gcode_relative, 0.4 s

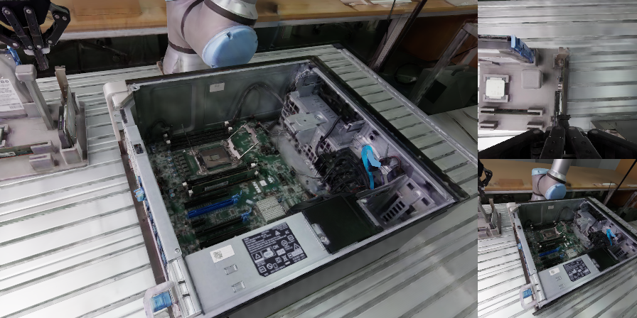R 175 -320 191, -6 1 -100, 3 100 1, 0. Camera 701 -243 490, -55 37 -75, 42 90 14

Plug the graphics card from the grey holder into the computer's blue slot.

G91 G1 X-2.1 Y-0.5 Z-36.0 A-0.4 B-3.0 C-1.2 S40.4
